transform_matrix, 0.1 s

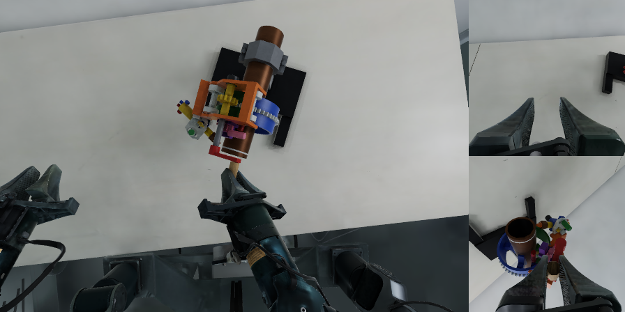R 267 -6 274, 72 32 -62, 20 76 62, 15. L 291 316 292, 74 3 -67, 4 -100 -1, 34. Camera 296 -17 696, 2 1 -100, -5 -100 -1
right matrix: -0.670 0.196 0.716 0.267 0.567 0.757 0.324 -0.006 -0.478 0.623 -0.618 0.274; gripper: 0.015
left matrix: 0.672 0.036 0.740 0.291 0.019 -0.999 0.031 0.316 0.740 -0.007 -0.672 0.292; gripper: 0.034

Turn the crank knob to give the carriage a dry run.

right matrix: -0.664 0.266 0.699 0.268 0.586 0.766 0.265 -0.017 -0.465 0.585 -0.665 0.247; gripper: 0.000
left matrix: 0.671 0.037 0.740 0.291 0.021 -0.999 0.031 0.316 0.741 -0.005 -0.672 0.291
